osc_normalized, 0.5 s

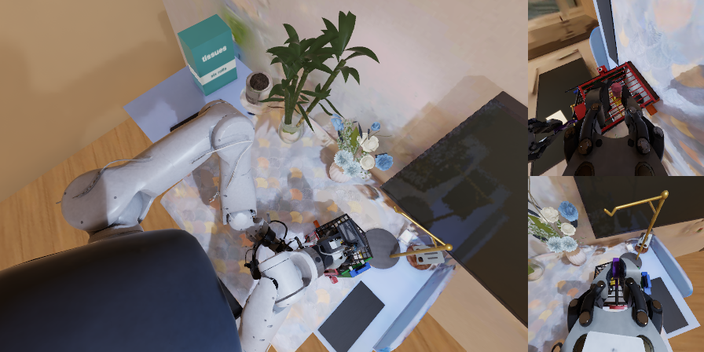R 494 -24 314, 94 3 -34, 3 -100 0, 11. L 345 -2 117, 46 -77 -45, -3 49 -87, 16. Camera 230 -11 1020, 15 33 -93, 91 -41 0

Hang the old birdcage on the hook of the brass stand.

[0.000, 0.000, 0.000, 0.000, 0.000, 0.000, 1.00, 0.035, -0.365, -0.021, -0.151, -0.036, 0.000, 1.00]
